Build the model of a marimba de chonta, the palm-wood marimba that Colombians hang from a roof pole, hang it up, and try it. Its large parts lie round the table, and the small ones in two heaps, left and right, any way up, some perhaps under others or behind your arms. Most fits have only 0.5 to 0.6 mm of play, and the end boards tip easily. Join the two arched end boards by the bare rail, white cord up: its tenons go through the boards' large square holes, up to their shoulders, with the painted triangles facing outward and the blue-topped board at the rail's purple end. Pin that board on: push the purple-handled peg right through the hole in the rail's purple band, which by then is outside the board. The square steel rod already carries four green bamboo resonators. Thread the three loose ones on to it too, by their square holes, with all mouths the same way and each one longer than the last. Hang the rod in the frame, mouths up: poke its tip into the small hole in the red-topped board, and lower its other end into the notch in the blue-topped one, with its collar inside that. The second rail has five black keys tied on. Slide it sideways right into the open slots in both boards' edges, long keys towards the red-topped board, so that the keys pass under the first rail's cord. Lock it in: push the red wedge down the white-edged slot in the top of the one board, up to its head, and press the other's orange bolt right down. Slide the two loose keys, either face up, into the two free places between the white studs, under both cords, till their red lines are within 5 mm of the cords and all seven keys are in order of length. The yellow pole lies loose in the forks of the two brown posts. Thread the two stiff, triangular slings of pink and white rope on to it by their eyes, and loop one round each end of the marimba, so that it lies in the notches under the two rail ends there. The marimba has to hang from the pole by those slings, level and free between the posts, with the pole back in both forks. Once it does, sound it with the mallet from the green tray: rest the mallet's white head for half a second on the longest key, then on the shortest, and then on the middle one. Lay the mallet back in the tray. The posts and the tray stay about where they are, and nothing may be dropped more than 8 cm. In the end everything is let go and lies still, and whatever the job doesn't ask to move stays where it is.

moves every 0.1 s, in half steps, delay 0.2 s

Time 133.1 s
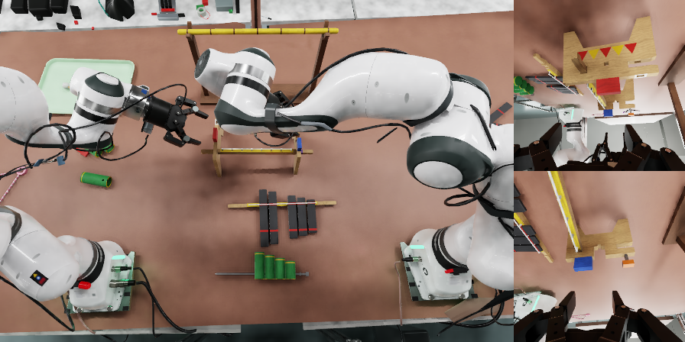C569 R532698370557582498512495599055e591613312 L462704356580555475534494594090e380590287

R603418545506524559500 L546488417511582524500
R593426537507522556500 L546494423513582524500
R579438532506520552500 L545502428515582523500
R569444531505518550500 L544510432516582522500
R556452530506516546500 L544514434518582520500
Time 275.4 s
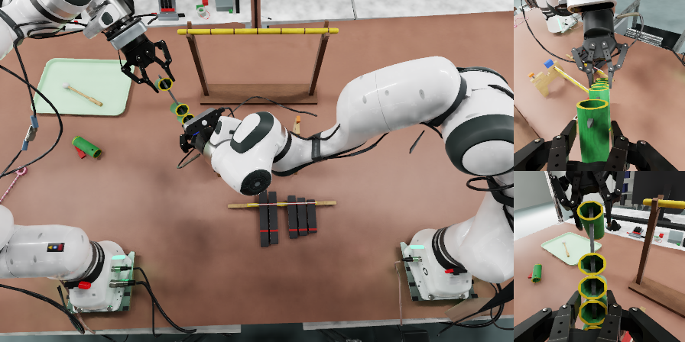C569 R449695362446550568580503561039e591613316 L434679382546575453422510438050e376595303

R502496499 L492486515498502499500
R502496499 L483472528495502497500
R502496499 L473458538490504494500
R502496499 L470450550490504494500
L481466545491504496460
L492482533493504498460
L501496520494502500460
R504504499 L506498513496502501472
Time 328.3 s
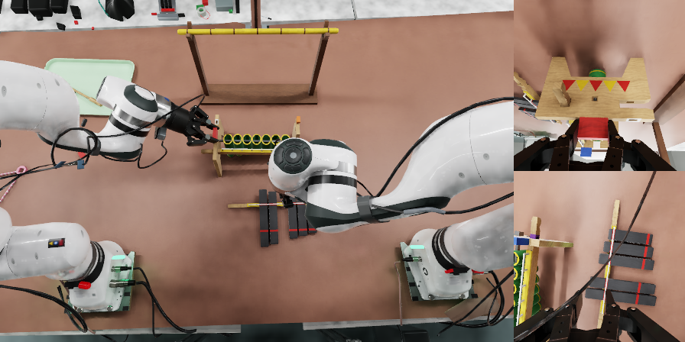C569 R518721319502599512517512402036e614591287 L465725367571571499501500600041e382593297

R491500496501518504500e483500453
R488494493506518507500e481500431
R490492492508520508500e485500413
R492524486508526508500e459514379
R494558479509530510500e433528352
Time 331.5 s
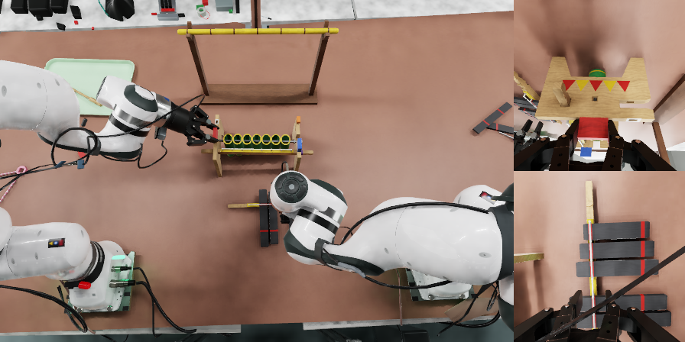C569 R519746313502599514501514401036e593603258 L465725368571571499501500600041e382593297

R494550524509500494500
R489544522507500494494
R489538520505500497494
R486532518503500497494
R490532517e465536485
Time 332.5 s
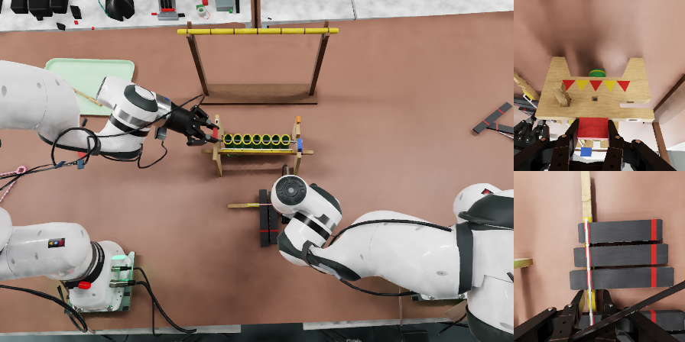C569 R520755316503599515501515401030e586609255 L465725368571571499501500600041e382593297

R491522513
R491520511
R491520511
R491520511
R493518512503500495470
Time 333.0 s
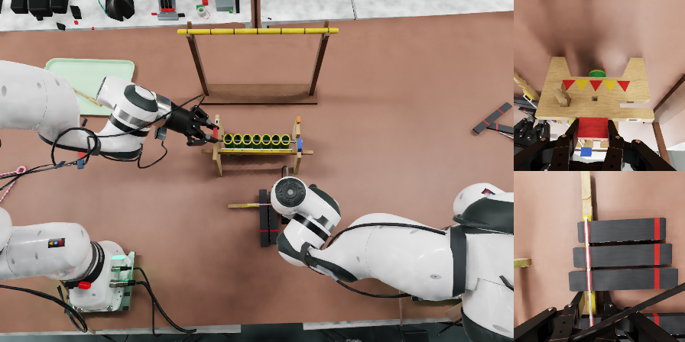C569 R520756316503599516501516401030e584610254 L465725368571571499501500600041e382593297

R494514510503500497470
R497508505501500498471
R500502500499500498485
R503502497499500498487
R503502497499500498487
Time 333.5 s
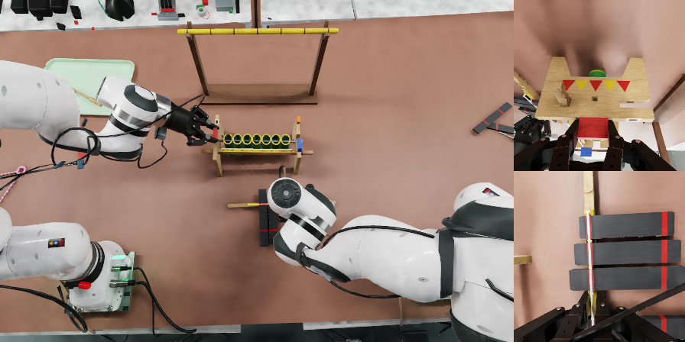C569 R518758318504598518501518402013e582612253 L465725368571571499501500600041e382593297

R503502497499500498487
R503502497
R503502497
R503502497
R503502497
R503502497
R503502497
R503502497
R503502497
R503502497
R503502497
R503502497
R503502497
R503502497
R503502497
R503502497
R503502497
R503502497
R502472501
R502442506
R502440508
R503420512498500499490
R508410512
R510396516494500500490
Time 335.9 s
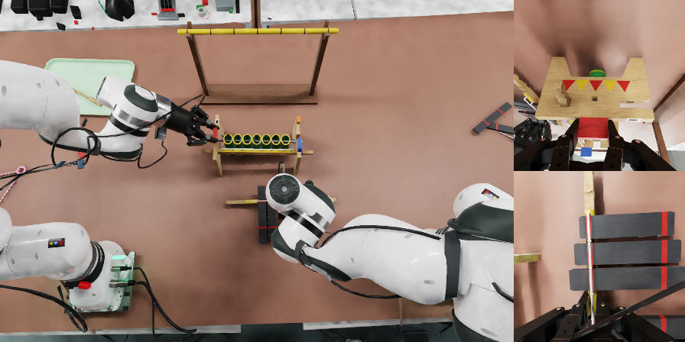C569 R517753320504598519501519402013e584611253 L465725368571571499501500600041e382593297

R512410507492502500490
R514410507490502501490
R515408508490502501490
R514402515490502501490e566444536
R514418507490504501490e558454530
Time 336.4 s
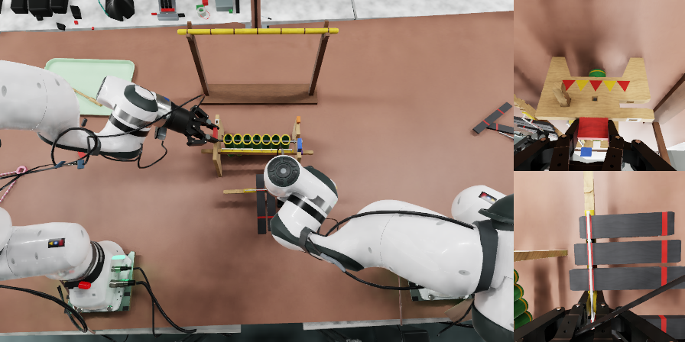C569 R517737327504598518502518402013e591605255 L465725368571571499501500600041e382593297

R514420513491502498490
R514420521491500498490
R513414532491498498490
R513428525491498498490
R513432532489498499490
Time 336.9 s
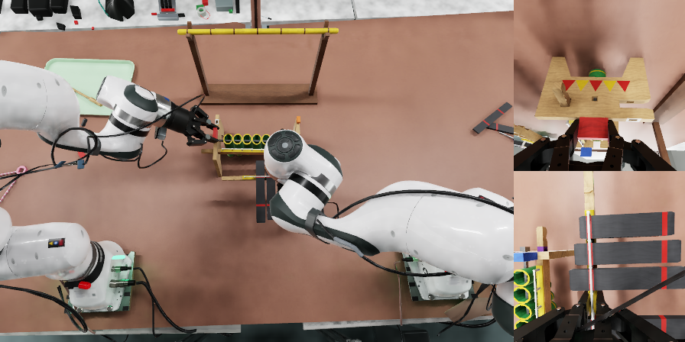C569 R516724333504599516499516401013e595601257 L465725368571571499501500600041e382593297

R512436542489498499490
R511434555489498499490
R511446549489498499490
R510452559489498499490
R508458568491498498490
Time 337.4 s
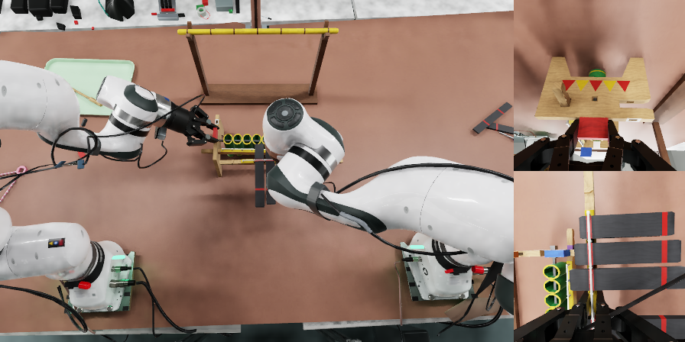C569 R516713343504599512499512401013e596599263 L465725368571571499501500600041e382593297

R506462577491500498490
R505468563492500500490
R504470567492500500490
R499474573494500500490
R495478582494500500490
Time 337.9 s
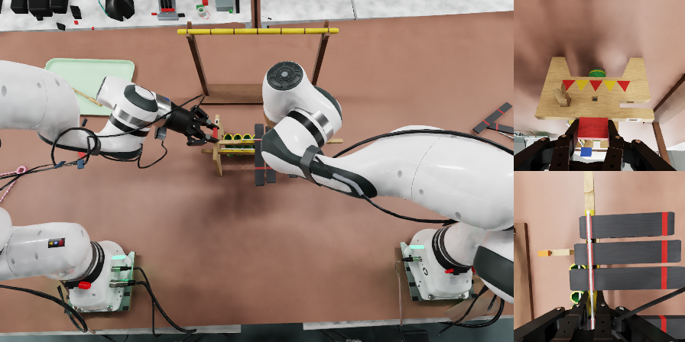C569 R516708356504600509499509400013e593600270 L465725368571571499501500600041e382593297

R496482569
R495488574495502497490
R492492579
R487494589495502497490
R491494573
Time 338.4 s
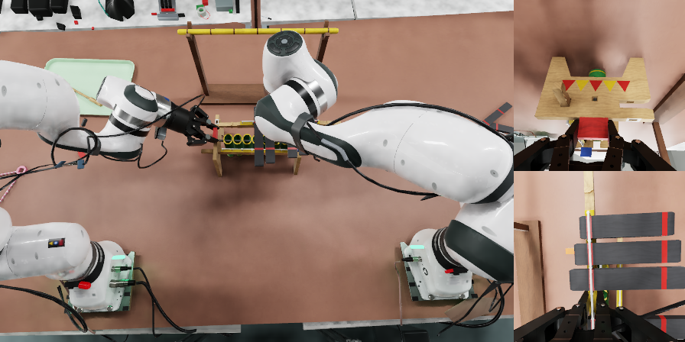C569 R515707371503600505500505400013e586605278 L465725368571571499501500600041e382593297

R490494577
R488494580
R485492589498502499490
R489490573
R484494577 L502500499
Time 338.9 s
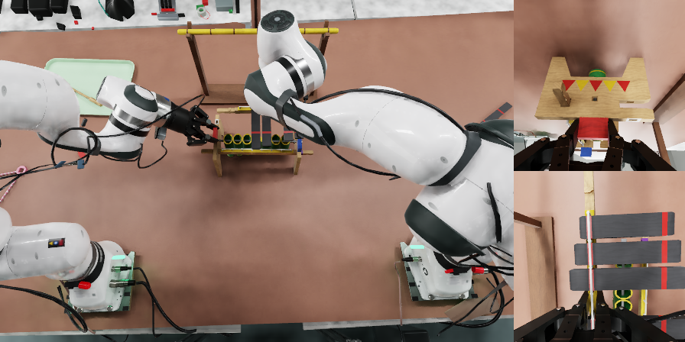C569 R513709383504600503500503400013e579612286 L465725368571571499501500600041e382593297

R475498577498502501490
R471500578 L502500501500498500490
R457514561
R443524542
R446520523
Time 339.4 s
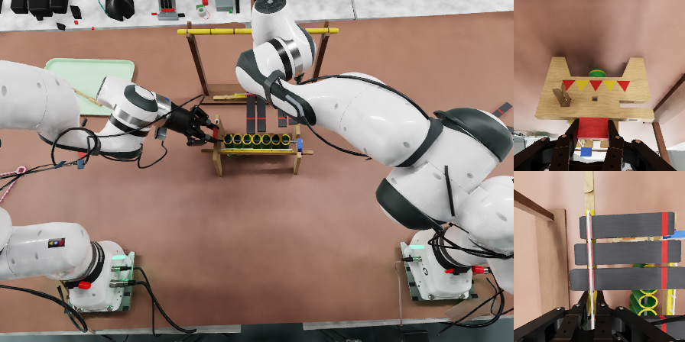C569 R508713396503600501499501400013e573622297 L465725368571571499501500600041e382593297

R449530510
R456534506501506498490
R471520506501508498490
R483518507502508499490
R493514506504510499490
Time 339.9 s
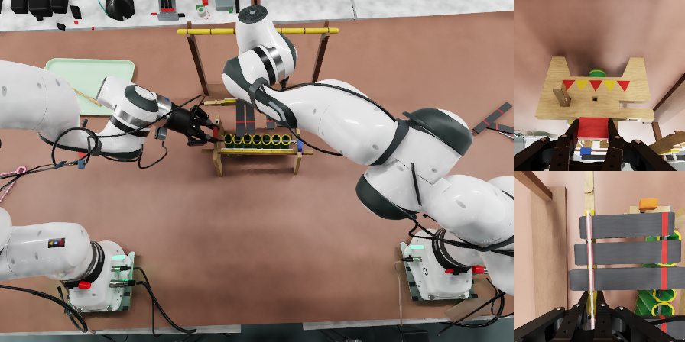C569 R498725397504600500503500400013e568632302 L465725368571571500500500600041e382593297

R497510505504510501490
R497504503505510503490e504492499
R497500503505510503490e505486497
R501496502505510503490
R507492502506510500490
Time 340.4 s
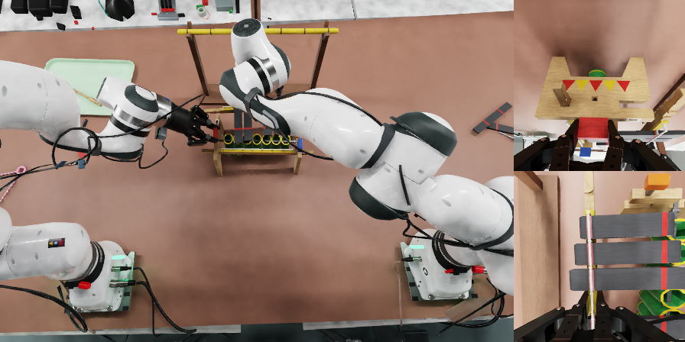C569 R497732395505600499503499400013e566636303 L465725368571571500500500600041e382593297

R510486506506510500490
R511482501506508500490
R510480497506508500490
R511480493506508500490
R511478493506508500490
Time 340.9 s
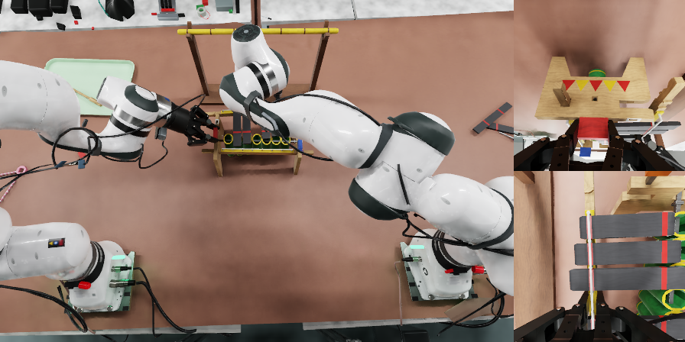C569 R497735394504600498502498400013e566637304 L465725368571571500500500600041e382593297

R511476495506508500490
R511474495506508500490
R512474497506508500490
R512474497506508500490
R515476496506508498490
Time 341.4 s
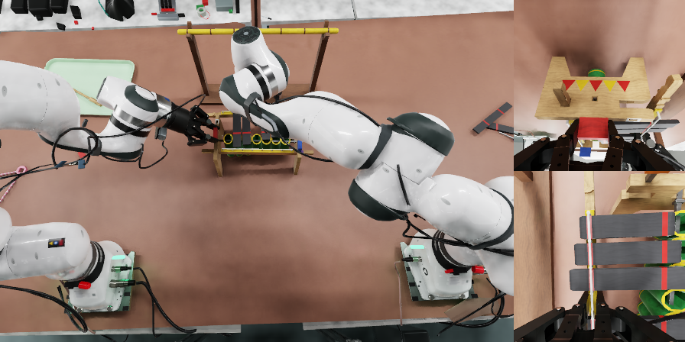C569 R496735394504600499502499400013e566636303 L465725368571571500500500600041e382593297

R520480497503506497490
R521488501
R516494504
R510500506
R502504506
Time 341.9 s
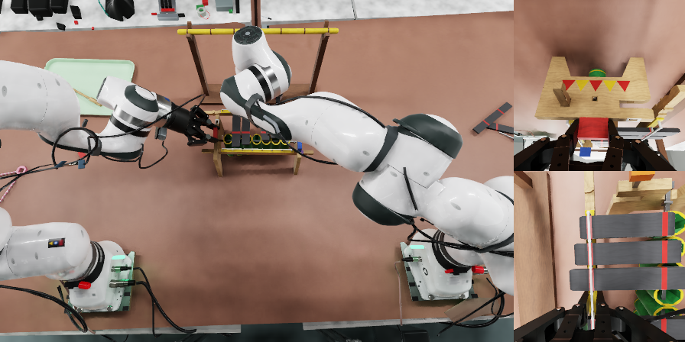C569 R497732393504600501499501400013e567633300 L465725368571571500500500600041e382593297

R497504505
R495502503
R495502503
R495502503
R495502503
R495502503
R495502503
R495502503
R495502503
R497502503
R499502502
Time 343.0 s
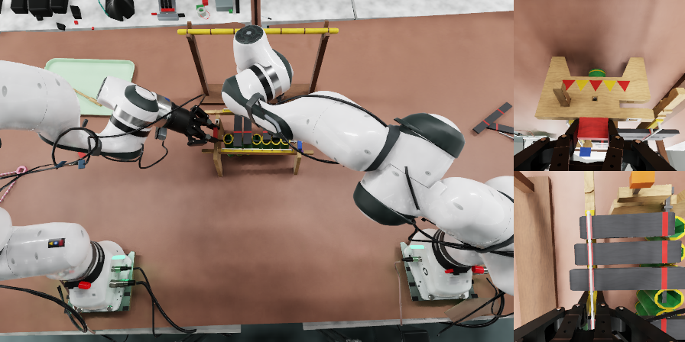C569 R498732393504600501499501400013e567633300 L465725368571571500500500600041e382593297

hold
hold
hold
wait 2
R504500499 L501500502500498500490
R503500497
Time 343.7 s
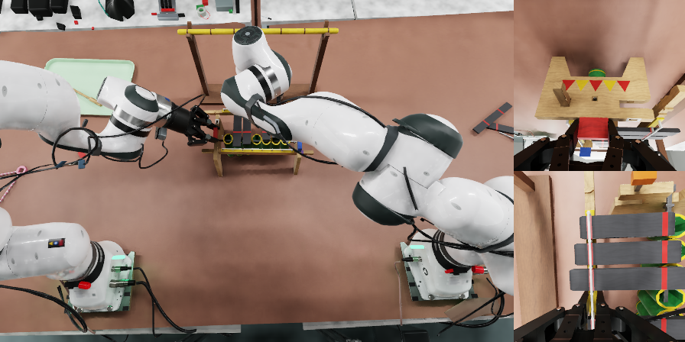C569 R498732394505600502499502400013e567633300 L465725368571571500500500600041e382593297

R503500495
R503500495
R503500495
R503500495
R503500495
R503500495
R503500495
R503500495
R503500495
R503500495
R503500495
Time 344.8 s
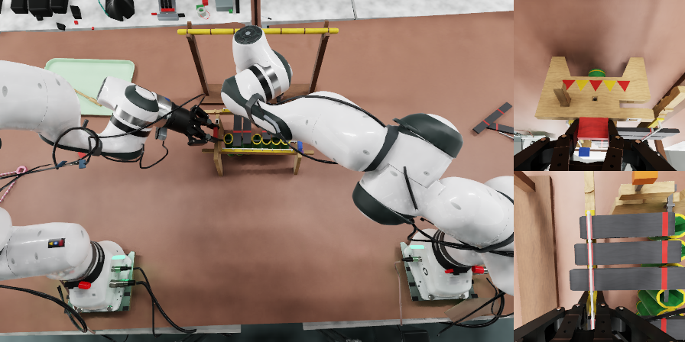C569 R498732394505600502499502400013e567633301 L465725368571571500499500600041e382593297

R503500495
R501500496
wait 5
R501496498
R503494495
R503496495
R503498497
hold
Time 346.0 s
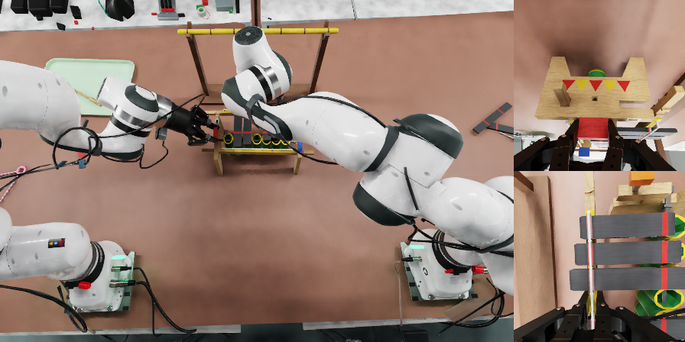C569 R498732393505600501498501400013e567633300 L465725368571571500499500600041e382593297

hold
hold
hold
hold
hold
hold
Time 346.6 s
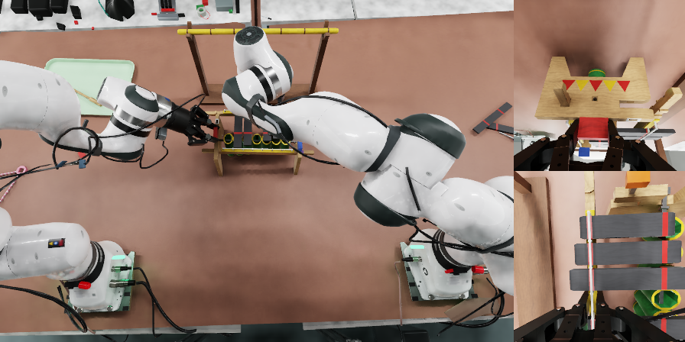C569 R498732392504600501498501400013e567632300 L465725368571571500499500600041e382593297

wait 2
R499500498502498499490
R498502494500496500490
R498504494502496501490
R498504494
R501504496504500501490
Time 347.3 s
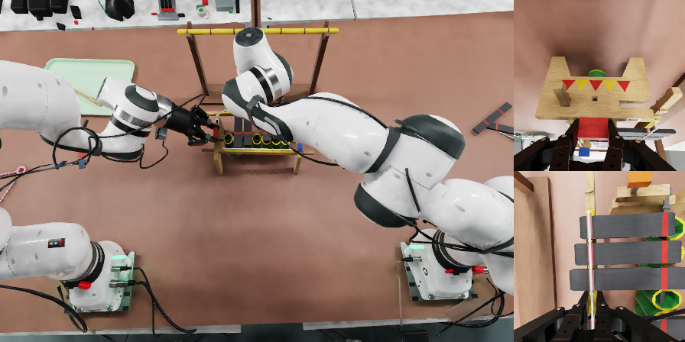C569 R498732392505600502500502400013e567632299 L465725368571571500499500600041e382593297

R501502496
hold
hold
hold
hold
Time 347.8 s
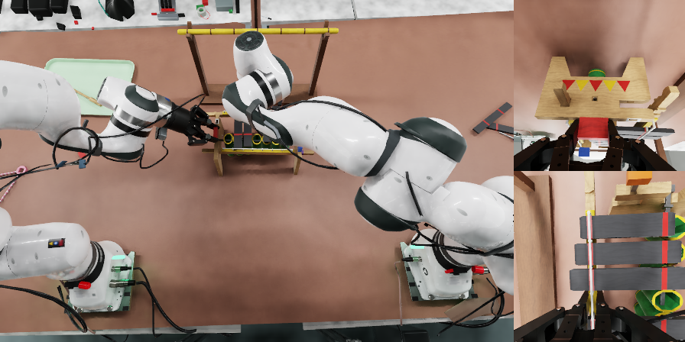C569 R498733392504600504500504400013e567631297 L465725368571571500499500600041e382593297

R501504496
R500504492
R501504487
R500504485
R500502485498500499490
R499500490
R500500494
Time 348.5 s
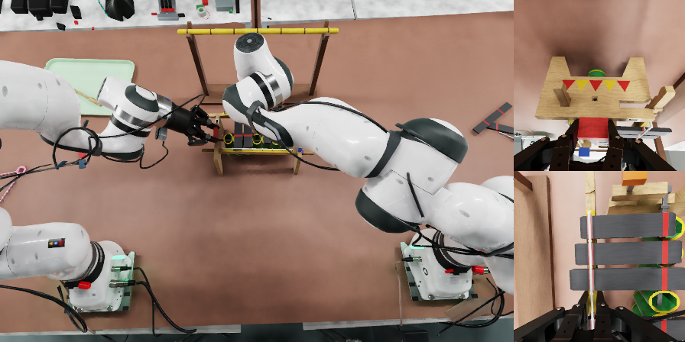C569 R498733390504600504500504400013e567631297 L465725368571571500499500600041e382593297

R501500496
R501500496
R501500496
hold
hold
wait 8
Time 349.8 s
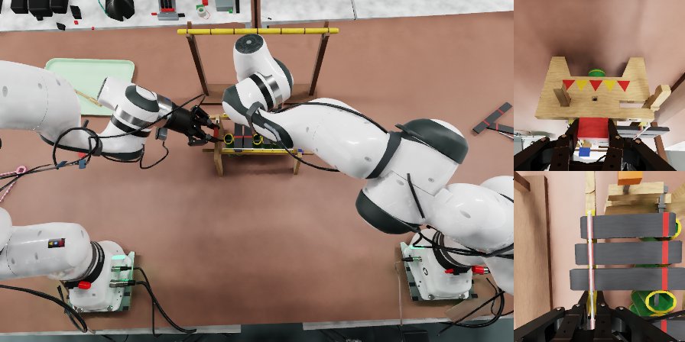C569 R498733389505600503500503400013e567631296 L466725368571571500499500600041e382593297

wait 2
R499498502
R498498501
R497498497
R498498492
R497498490
R498498486
R500498484
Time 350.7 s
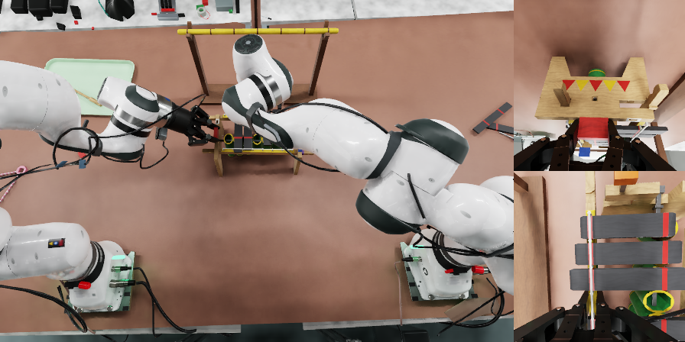C569 R498733389505600503500503400013e567630296 L466725368571571500499500600041e382593297

R499498488
R500498492
R499498496
hold
hold
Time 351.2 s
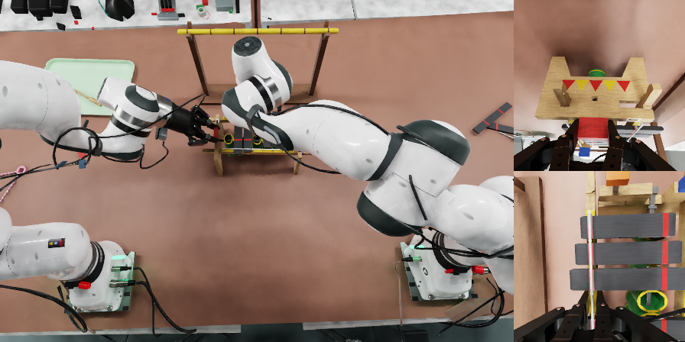C569 R498733387505600502500502400013e567630295 L465725368571571500499500600041e382593297

hold
R498500494
R497500490
R497500490 L498500501500502500490
R497500490
R500500494501502502490
R503500497 L500500500501506502490
R503500497
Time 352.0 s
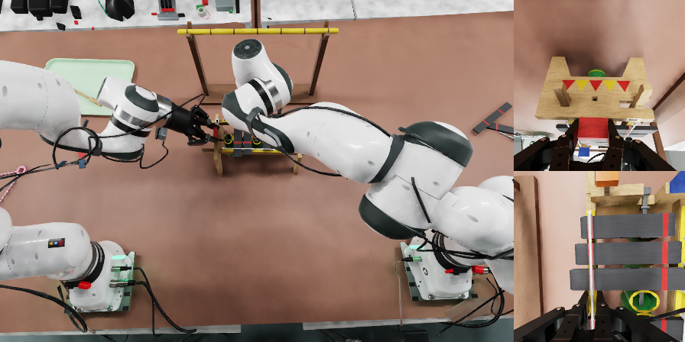C569 R498733384505600502500502400013e567629294 L465725368571571501499500600041e382593297

R505500495
R502500493
R502500491
R502500493
hold
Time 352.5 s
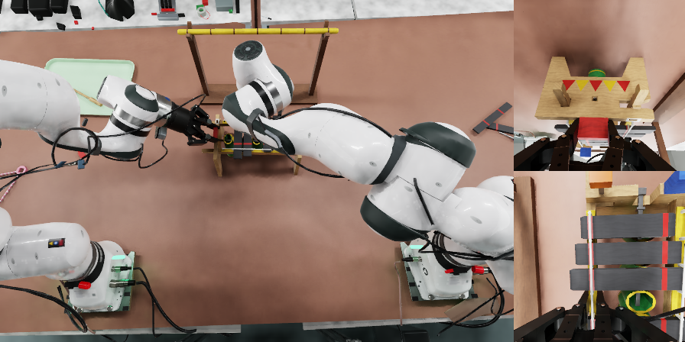C569 R498733382505600502500502400013e568628293 L465725368570571499501500600041e382593297

hold
R501500504
R502500506
R502500506
R502500506
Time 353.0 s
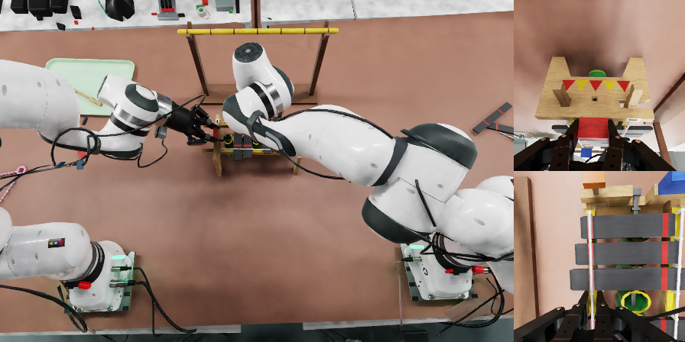C569 R498733381505600502500502400013e568627292 L465725368570571499502500600041e382593297

R502500506
R501500504
hold
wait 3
R501500502500502500514
R500500500500500500505
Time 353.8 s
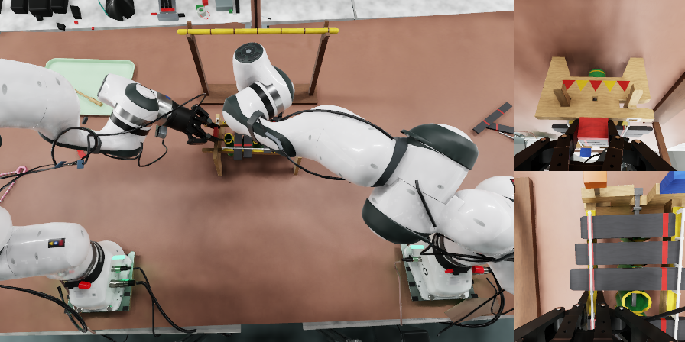C569 R499733382505600502499502400013e568627292 L465725368570571499502500600041e382593298

R500500500500500500505
hold
R494502493 L501500496
R492504492 L501500496
R494504487498502499500 L501500498
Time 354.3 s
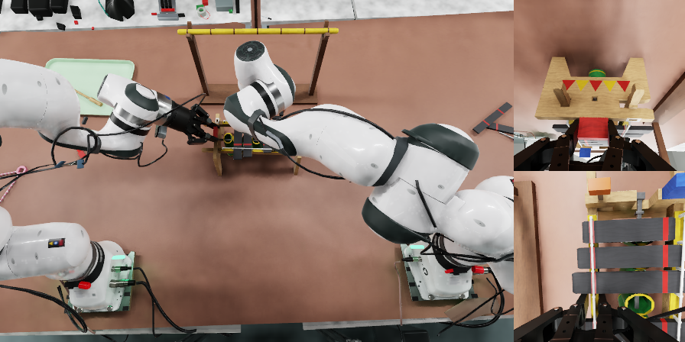C569 R500733383505600503499503400018e568627291 L465725369570571499502500600041e382593298

R497504482498504499500 L504500499500502500490
R499506480497508497500 L504500499500504500490
R502504477495510497500 L504500501500506500490
R503504481495508497500 L504500501
R504502478495506497500 L504500501
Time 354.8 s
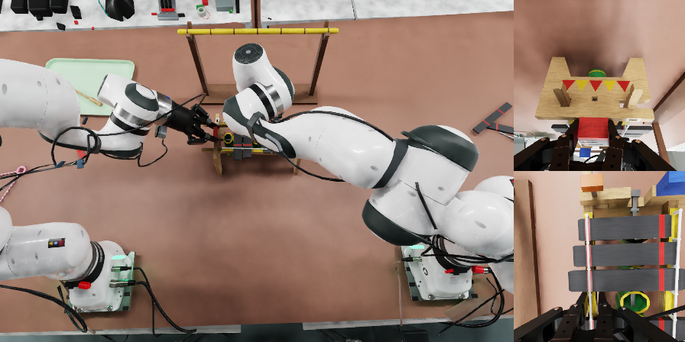C569 R499733381505600503497503400018e568627291 L465725368570571499502500600041e382593298

R504502476497504497500 L504500501
R505502472495504497500 L504500501
R504502468495504497500 L505500503
R503502472 L505500503
R502500479 L503500503
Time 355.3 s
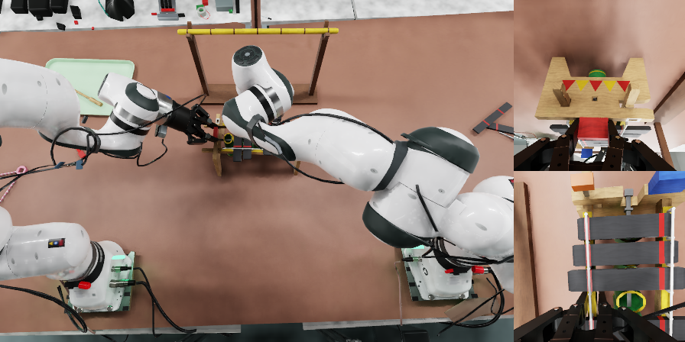C569 R499733379506600502496503400018e568627290 L465725368570571497504500600041e382593298

R502500485
R503500487
R501500489
R502500491
R502500493
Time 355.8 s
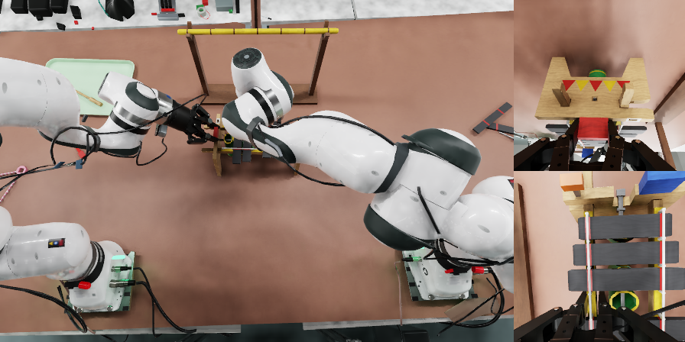C569 R499733377506600502495502400018e568626289 L465725368570571497504500600041e382594298

R500500494
R501500496
R499500496
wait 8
R499498498
R500498500
hold
hold
hold
hold
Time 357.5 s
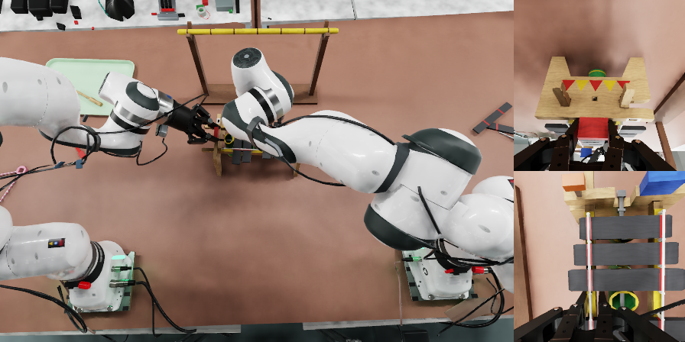C569 R500733377507600500494501400018e568625289 L466725368570571496505500600041e382594299

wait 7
R498480501
R496462501
R494442502
R491424505
R497410505
R506406509506500500500
R540430518509500502500
R571460526511500503500
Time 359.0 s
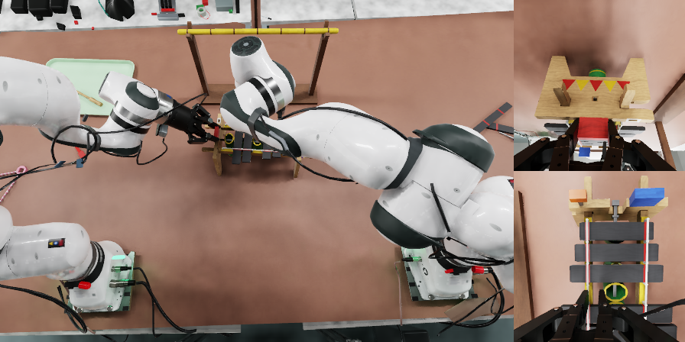C569 R499721374506600496495496400018e571621289 L466725369571571497504501600041e382594299

R574490530511502501500 L500500494
R586504528511498503500 L500500494
R591506531514496505500 L500500494
R577504531514494505500 L500500494
R581500530514494505482 L498500494
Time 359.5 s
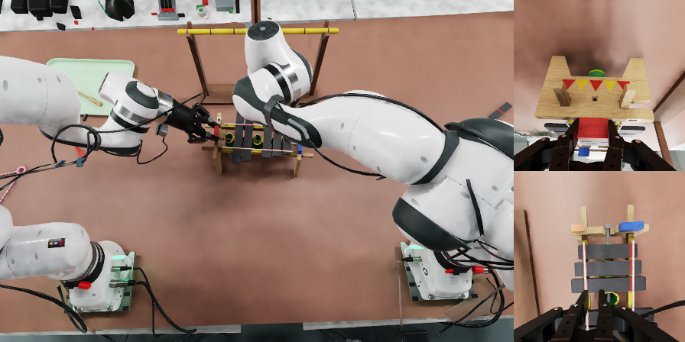C569 R510716374505600495493495400018e578612286 L466725369571571497504501600041e382594299

R576496529514494505482 L498500494
R575494532514496507482e554454494 L498500494
R556494530514496505500e543464497 L498500494
R548494531514494505500 L498500494
R542492532514494505500 L498500494
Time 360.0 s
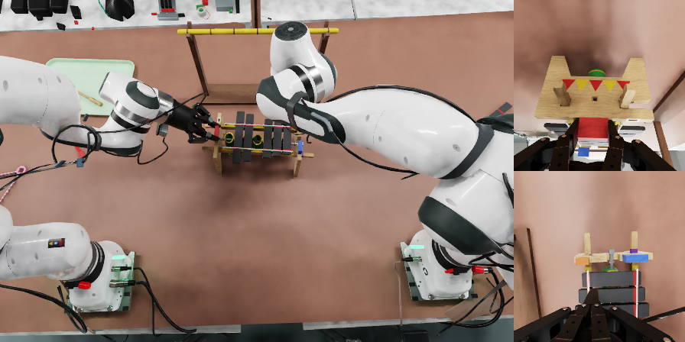C569 R523716374503600495493495400000e585606285 L466725369571571497504500600041e382594299

R539494535514494505500 L497500495
R535494536516496504500 L497500495
R533494539516496504500 L497500495
R529494538516496504500 L497500495
R529492538516494504500 L497500495
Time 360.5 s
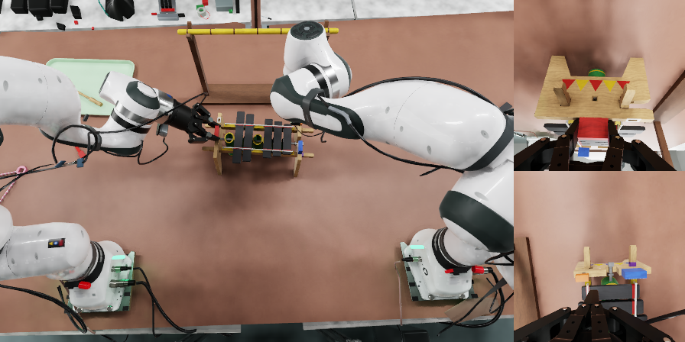C569 R528716373502600494493495400000e590602285 L466725369571571497504500600041e382594299

R527492540516494504500 L497500495
R525490539516494504500 L497500495
R519490538516496504500 L497500495
R512492538516496504500 L497500495
R509492539515496502500 L497500495
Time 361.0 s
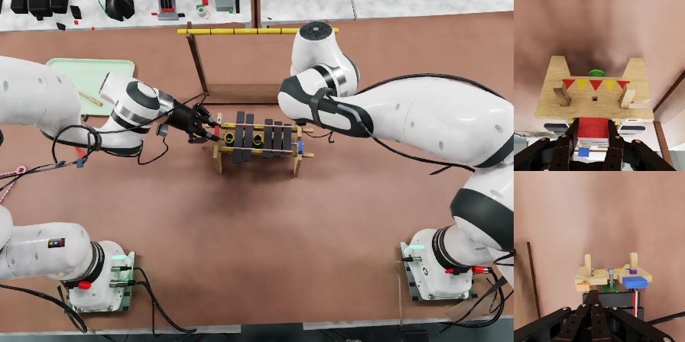C569 R532716373501600495493495400000e593600285 L466725369570571497504500600041e382594299

R507492542515496502500 L499500496
R507492542515496502500
R507492542515496502500
R506492536513496503500
R503494526509498502500
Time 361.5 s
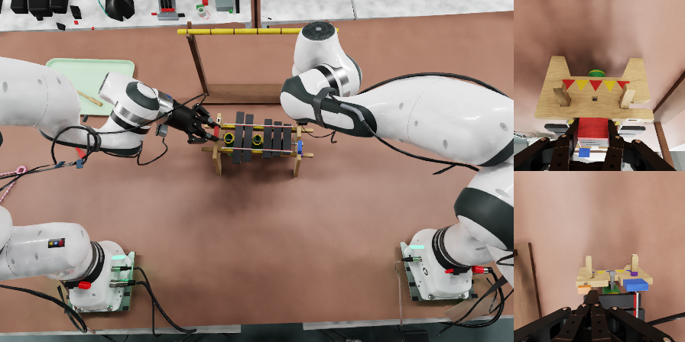C569 R532715375500600497494497400000e594599285 L466725369570571497504500600041e382594299

R500496515
R500498506
hold
hold
hold
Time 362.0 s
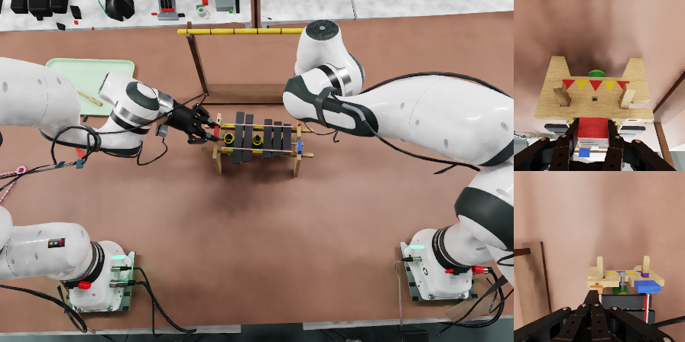C569 R533714378500600501495501400000e594599285 L466725369570571497504500600041e382594299

R520512505
R539524512
R549538514
R551548513500504500500
R534560510
R516568506
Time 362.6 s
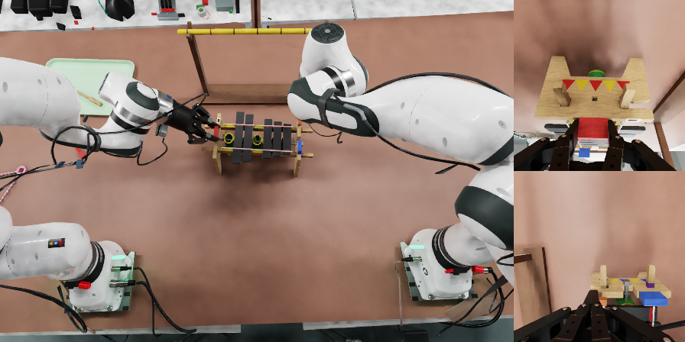C569 R539719379501600502495502400000e594600285 L466725369570571497504500600041e382594299

R499578504
R491584506
R493568512
R495548514
R494530510
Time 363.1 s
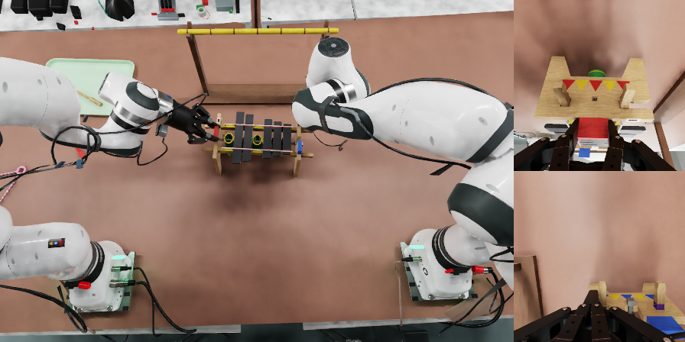C569 R542729378500600501495501400000e592601287 L466725369570571497504500600041e382594299

R490518503
R489514497497504505500
R488512493497504505500
R489512489497504505500
R487512483497504505500
R490512484497504505500
R492512486497504505500
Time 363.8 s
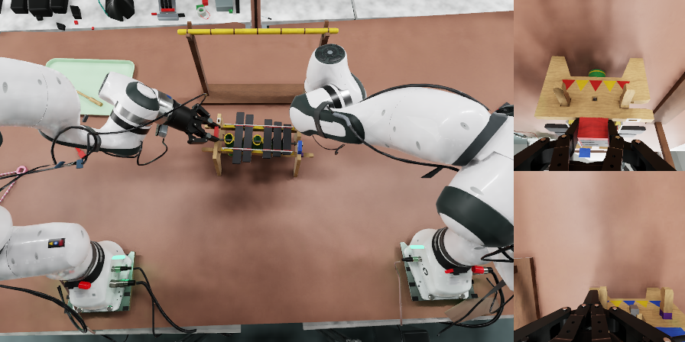C569 R542732378502600502496502400000e589603287 L466725369570571497504500600041e382594299

R493508496497506505500
R495506505495506503500
R495480505495506503500
R496456507495506503500
R493432504495506503500
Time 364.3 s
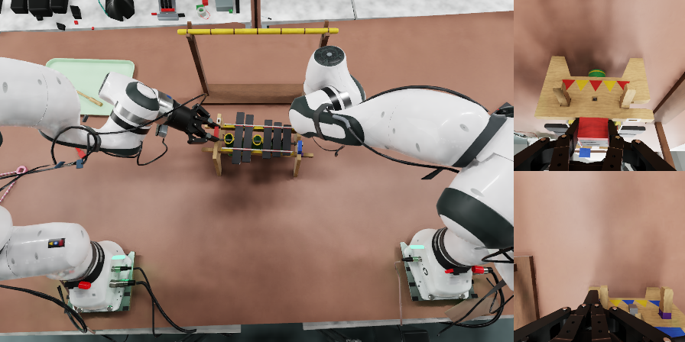C569 R542732378502600503496503400000e590602286 L466725368570571497504500600041e382594299

R491414498495504503500
R477422490494506502500
R465436485494506502500
R463460485494506500500e512494505
R466476490496506499500e499502504
